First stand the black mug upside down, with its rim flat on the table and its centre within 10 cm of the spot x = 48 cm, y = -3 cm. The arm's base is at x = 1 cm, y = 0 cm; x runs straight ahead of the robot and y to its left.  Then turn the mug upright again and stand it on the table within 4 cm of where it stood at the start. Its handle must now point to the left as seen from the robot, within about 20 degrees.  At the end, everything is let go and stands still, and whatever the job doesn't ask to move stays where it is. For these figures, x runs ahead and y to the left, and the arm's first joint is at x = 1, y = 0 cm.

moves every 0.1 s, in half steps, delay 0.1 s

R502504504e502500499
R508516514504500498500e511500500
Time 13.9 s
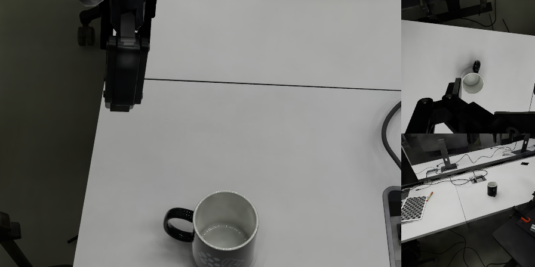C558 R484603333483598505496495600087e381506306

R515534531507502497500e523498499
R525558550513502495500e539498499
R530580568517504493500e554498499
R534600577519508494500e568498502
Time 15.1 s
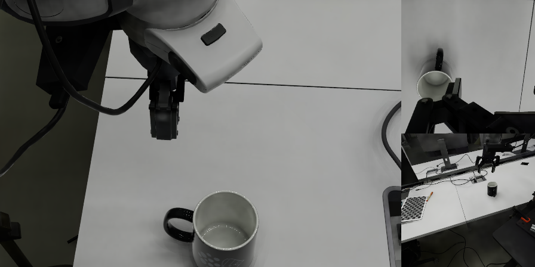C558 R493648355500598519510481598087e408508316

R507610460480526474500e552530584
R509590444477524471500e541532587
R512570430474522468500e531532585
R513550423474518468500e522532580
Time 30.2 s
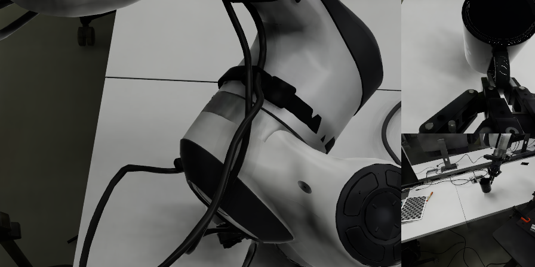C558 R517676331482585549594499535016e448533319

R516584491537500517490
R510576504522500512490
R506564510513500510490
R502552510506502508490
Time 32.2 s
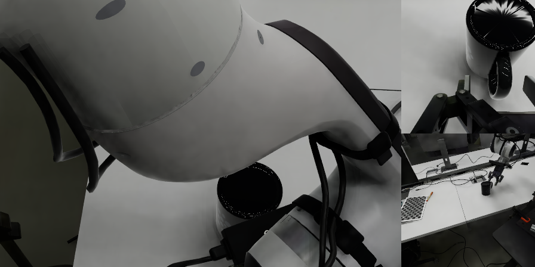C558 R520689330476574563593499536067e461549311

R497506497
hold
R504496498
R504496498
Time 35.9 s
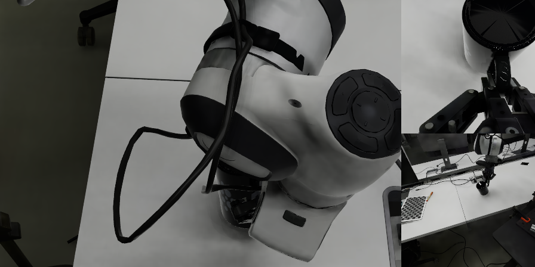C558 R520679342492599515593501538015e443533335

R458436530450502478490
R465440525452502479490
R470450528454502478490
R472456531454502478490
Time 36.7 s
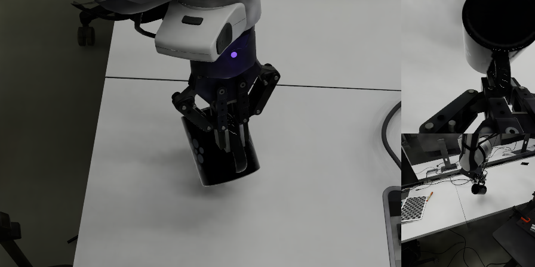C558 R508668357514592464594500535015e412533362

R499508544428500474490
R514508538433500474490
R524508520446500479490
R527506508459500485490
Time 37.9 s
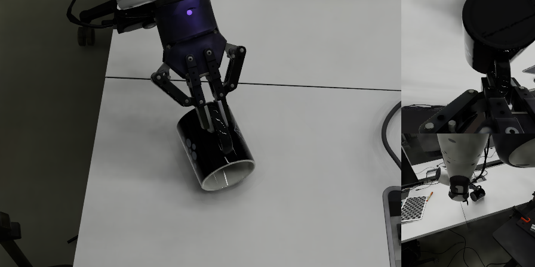C558 R506675366529567432593497536015e397559384

R503516497496504506490
R502516495498504505490
R502514495498504505540
R502512495498504505540
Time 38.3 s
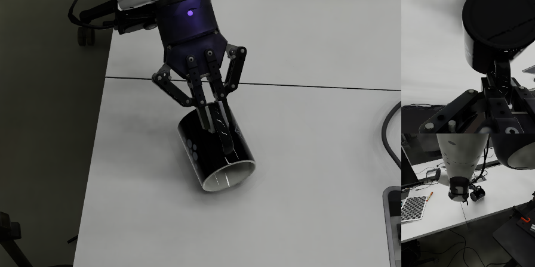C558 R507675366529567431593497536016e397559384

R502510495498502505540
R500510494499502507540
R500508489501502508540
R498508486504502509539
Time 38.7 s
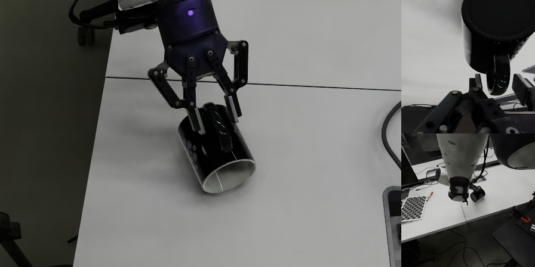C558 R507675366529567431593497536052e397559384

R498506486520502516530
R497504488537502521521
R494500490561500531513
R488494492577500539500
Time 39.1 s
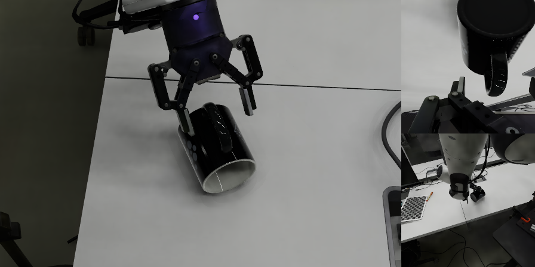C558 R509676365527574438594496535082e402554380

R480490498589498543500
R474484506594498543500
R474478515592496540500
R476474521586496534500
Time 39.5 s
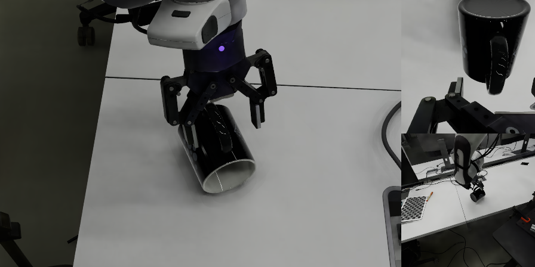C558 R509677362509596472595500532083e417538365

R481474521581494529500
R484478520580494525500
R486486514582494526500
R488490512585494527500
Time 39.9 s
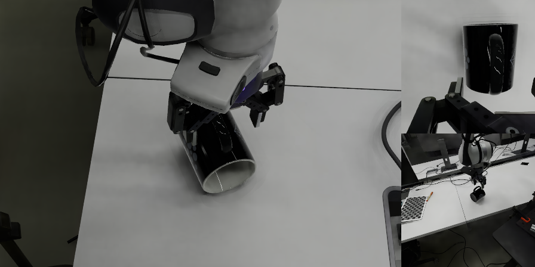C558 R508676364495599512595501532083e431528344

R489494511588494530500
R498492516592494529500
R506496519589494526500
R512506519584496524500
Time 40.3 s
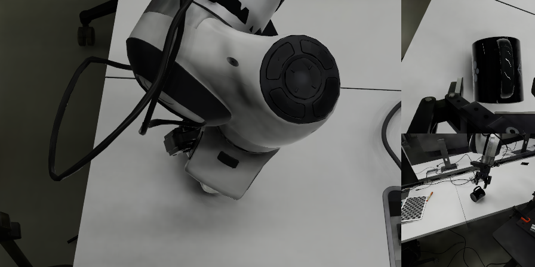C558 R504674363480583551594503533083e442529330

R515514520569496519500
R516520522556496516500
R516516522539496510500
R516510524528498506500
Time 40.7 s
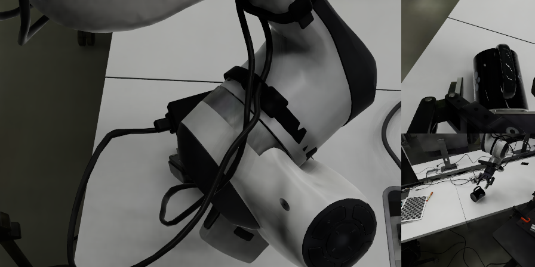C558 R504676363472564572594503534083e451536322

R516504522520498500500
R512498519515498500500
R511496515513500499500
R509496511511500500500
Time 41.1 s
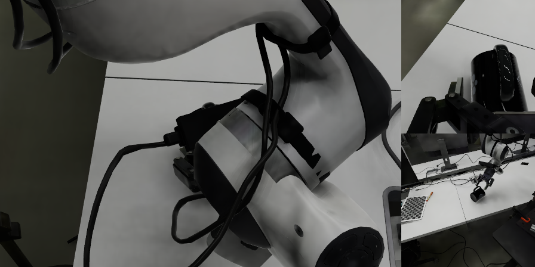C558 R505676365471560574594502535083e454540321

R509500505508500499500
R504502500506500500500
hold
hold
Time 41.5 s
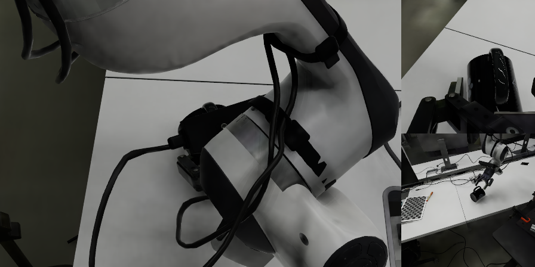C558 R506676365471557577594501535083e455541320

hold
hold
hold
hold
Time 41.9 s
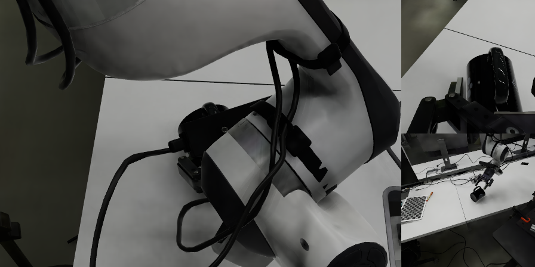C558 R506676365471557577594500535083e456542320

hold
hold
R498498510498500501460
R497496519498500501460
R496496526497500499460
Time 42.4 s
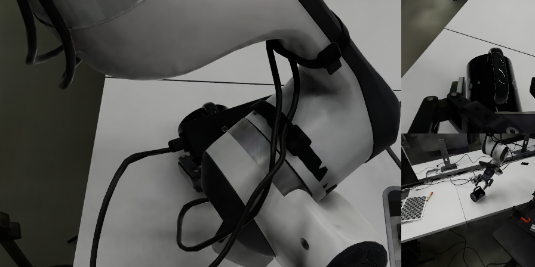C558 R506676366471557577594500535070e456542320

R497498529497500499460
R498498522497502499460
R501500513496502500460
R502502504496502500460
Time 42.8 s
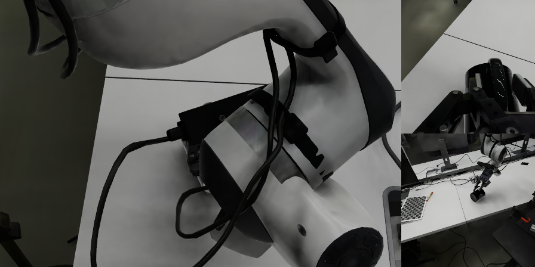C558 R505676370470555578593500536033e455542321

R502502499496502500468
R502492499496502500477
R502482499496502500485
R503460486490504498485
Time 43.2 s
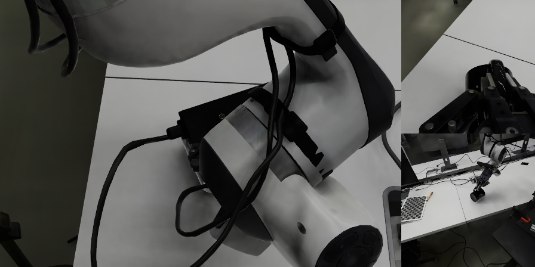C558 R505676370470555578593500536015e455541321

R503440471485506495485
R500424428465508489490
R492416388448510485490
R486426363429514480490
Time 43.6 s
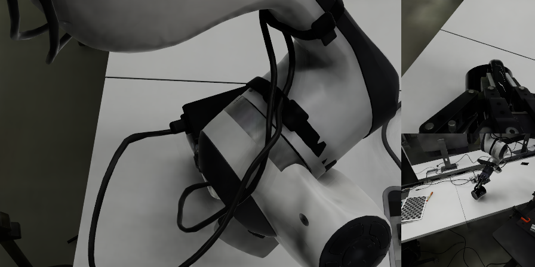C558 R509672362475566571594500533015e450535322

R479436357418516476490
R473456377411516474490
R469472400409514473490
R469494441411510474490
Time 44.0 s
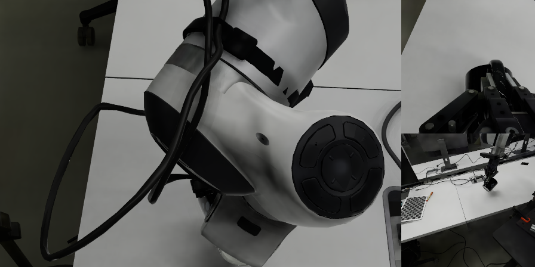C558 R509667341488592537597502526015e436523325

R473508472414508475490
R477528503421506477490
R485542521425504477490
R493556531427500476490
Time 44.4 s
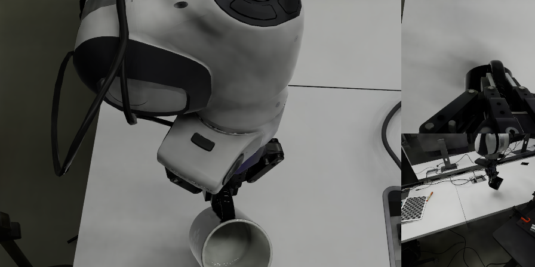C558 R504670340497600495598504521015e427522338

R505568533425498475490
R516566528426496474490
R527560523429496475490
R533548512441496479490
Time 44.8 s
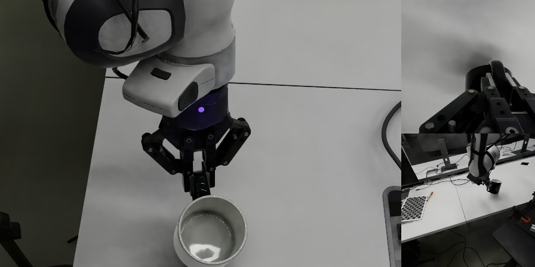C558 R499681347505593463598503520015e420533359

R538536504452496483490
R539524495467498488490
R535514490477498492490
R530504488485498495490
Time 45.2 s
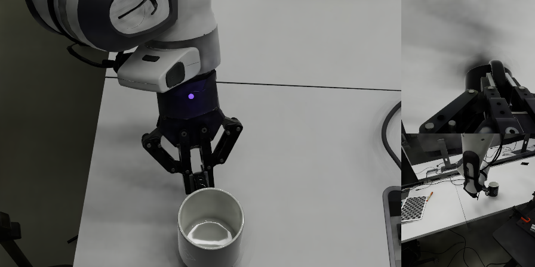C558 R501689348511584447598500521015e415547373

R522498491490498498490
R517496493493500499490
R514496496
R512494497
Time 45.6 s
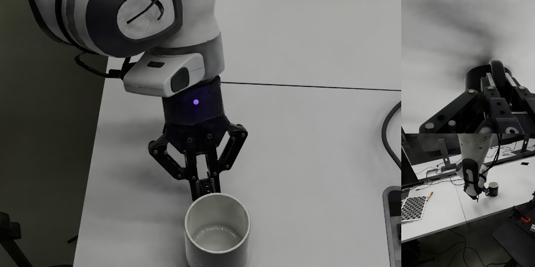C558 R502691348512583445598499521015e416551376

R512494497
R511494495
R511494495
R511494495
R511494495
R511494495
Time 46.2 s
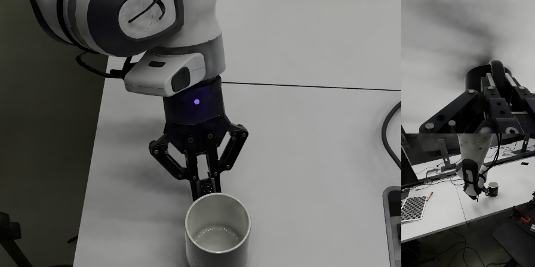C558 R503691348512583445598499521015e416551376

R509494496
R506494498
R502494499
R498496501
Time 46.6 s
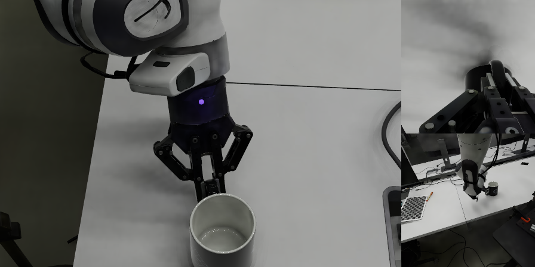C558 R504690347513582444598499521015e416552376

R496496502
R496498502
R496498502
R496498502
R496498502
R496498502
R496498502
R496498502
R496498502
R496498502
R496498502
R496498502
R496498502
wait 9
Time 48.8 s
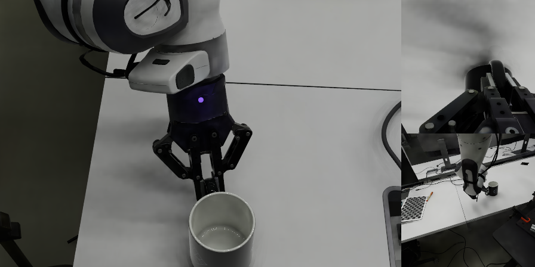C558 R504690347512582444598500521015e416551376

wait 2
R502498499500498500540
R502498499500498500540
R502496499500498500540
R498498501501498502540
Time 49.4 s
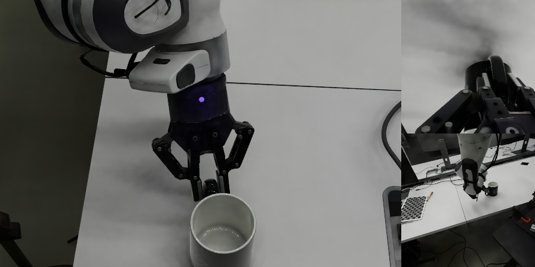C558 R504689347513582444598499521034e416551376

R496490502501498502540
R496480502501498502537
R496456502501498502529
R494436500499498503520
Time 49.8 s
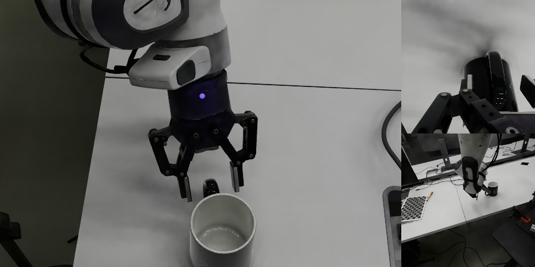C558 R505686347513582444598498521070e414548375

R494418500500498504511
R491408504
R491414504
R491424504
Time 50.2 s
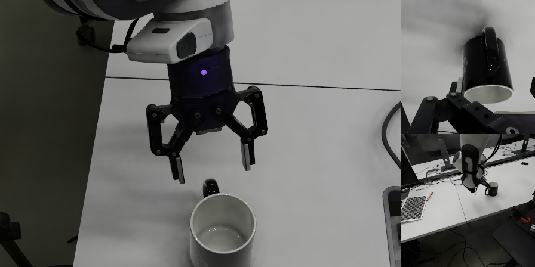C558 R505673347513581443598499521081e410541372

R491446504
R493462503
R495482504
R498492505
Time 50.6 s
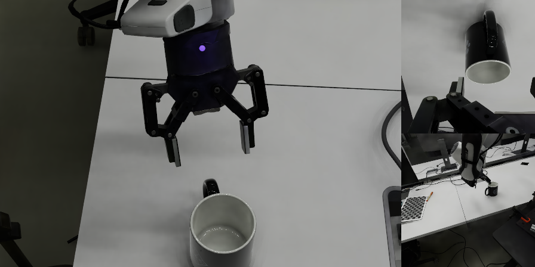C558 R504665347512582443598499520081e407536368

R500498506
R502500506
R503500507
R505500507
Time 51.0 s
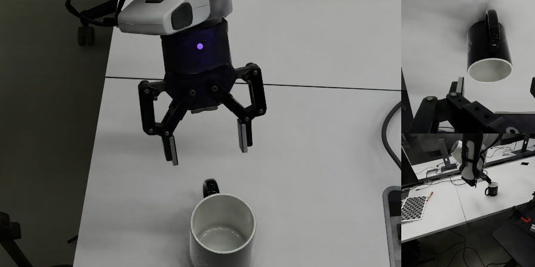C558 R503665347512582443598500520081e407535368

R505500507
R504500505
R506500504
R506500504
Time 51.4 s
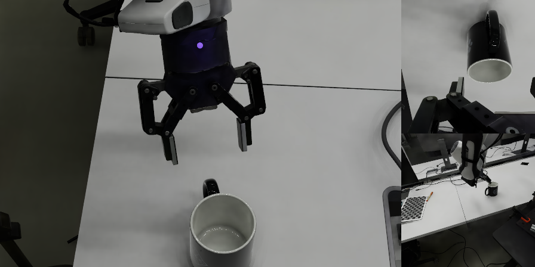C558 R503665347512582444598501522081e407535368

R506500504
R505500502
hold
hold
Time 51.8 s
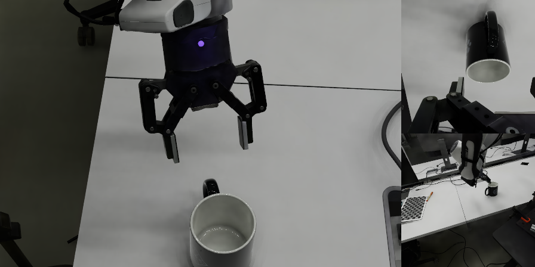C558 R504665347512582444598500522081e407535368

hold
hold
hold
hold
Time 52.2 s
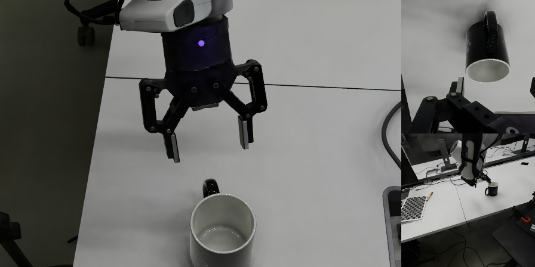C558 R504665347512582444598500522081e407535368

hold
hold
hold
hold
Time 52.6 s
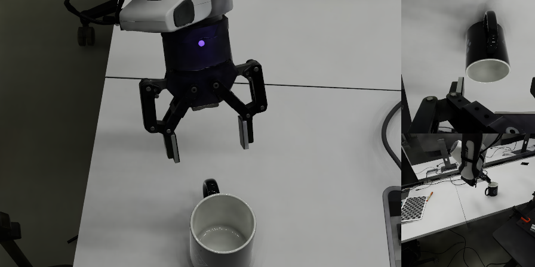C558 R504664347512582444598500522081e407535368

hold
hold
hold
hold
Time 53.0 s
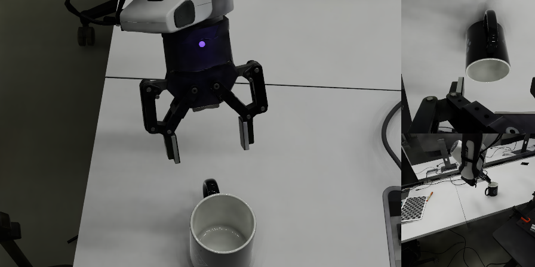C558 R504664347512582444598500522081e407535368

done
